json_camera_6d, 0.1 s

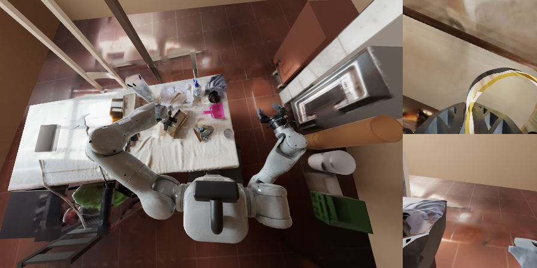R 386 -158 670, -19 -84 51, 97 -25 -5, 79. L -234 -77 898, 9 22 97, -19 96 -20, 3. Camera 870, -9 -22 -97
{"right": {"position": [0.386, -0.158, 0.670], "rotation": [-0.166, -0.484, -0.859, 0.968, -0.248, -0.047], "gripper": 0.079}, "left": {"position": [-0.234, -0.077, 0.898], "rotation": [0.977, 0.169, -0.133, -0.193, 0.960, -0.201], "gripper": 0.003}}

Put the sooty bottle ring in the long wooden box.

{"right": {"position": [0.386, -0.158, 0.670], "rotation": [-0.166, -0.484, -0.859, 0.968, -0.248, -0.047], "gripper": 0.079}, "left": {"position": [-0.232, -0.076, 0.904], "rotation": [0.976, 0.171, -0.132, -0.195, 0.960, -0.200], "gripper": 0.000}}
